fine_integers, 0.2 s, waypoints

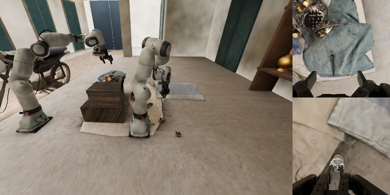R 418 -711 67, -2 0 -100, 50 -87 -1, 19. L 537 -60 415, 29 -8 -95, 26 97 0, 88. Camera -814 -565 745, 87 5 -49, 5 -100 0
41787,-71134,6749,-30260,-8104,271,1945,53661,-6020,41505,3737,28133,-568,8780

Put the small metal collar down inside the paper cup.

41623,-71067,6779,-30265,-8125,276,3358,53663,-6019,41522,3695,28122,-507,8775
